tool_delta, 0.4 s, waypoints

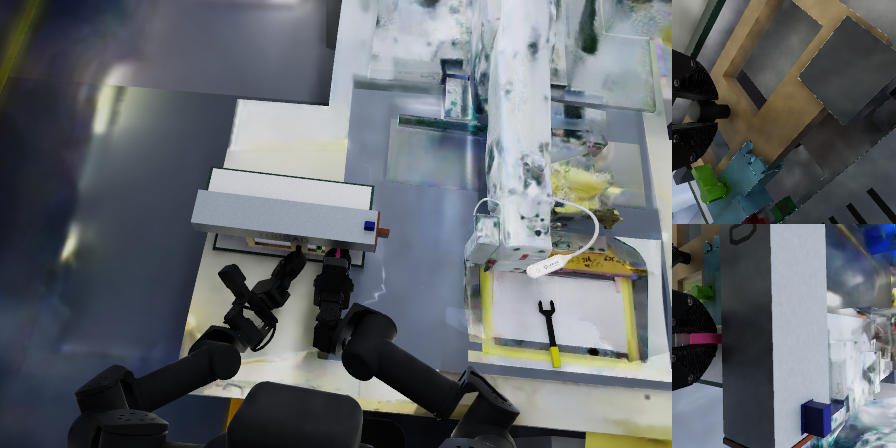R 20 1273 428, 10 53 84, 99 1 -13, 10. L -82 1358 447, 46 35 82, 69 -71 -9, 20. Camera 1441, 1 93 37, 100 -1 0

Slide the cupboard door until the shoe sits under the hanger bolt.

R500487501501500500490 L499501500499500500480
